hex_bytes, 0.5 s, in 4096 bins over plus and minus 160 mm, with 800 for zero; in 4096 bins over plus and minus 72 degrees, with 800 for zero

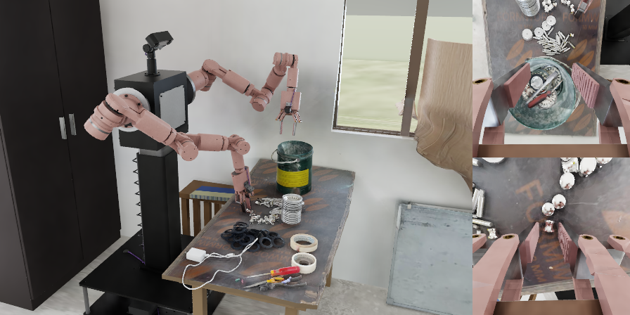R 46 906 1835, 16 98 11, -65 19 -73, 26. L 235 613 2015, -8 97 -24, -94 0 34, 53. Camera 929, 0 34 94, 100 0 0

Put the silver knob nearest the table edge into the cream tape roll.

80E81782A800800800AC580080080080080080055C
